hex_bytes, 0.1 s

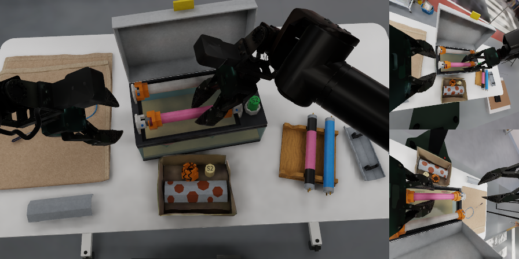R 0 683 347, -56 81 -14, -18 4 98, 33. L -164 612 301, 45 84 30, 18 25 -95, 51. Camera 824, -1 91 41, 100 1 0

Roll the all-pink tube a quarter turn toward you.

808803805832808828A60800800800800800800724
